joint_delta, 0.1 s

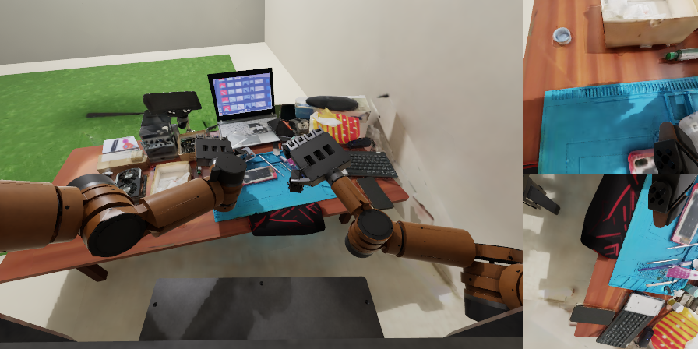R joints 124 -88 33 75 -69 -54 -100, 621 -126 146, 24 1 -97, -95 19 -23, 89, tips -94 -64 157, -131 -157 152, -106 -177 151, -37 -90 43, -19 -109 35. L joints -138 -111 -84 26 99 -59 88, 745 154 48, 5 4 -100, 65 75 6, 62, tips -94 70 152, -124 148 147, -85 151 151, -37 90 43, -18 109 35. Torso joints 47. Base. Camera 95 -1 695, 68 0 -73, -1 -100 0

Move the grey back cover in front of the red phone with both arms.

R502497496485495502511499r500500499l500500500 L583513545678430516618498t500500500i500500500m500500500r500500500l500500500 T505 B500500499
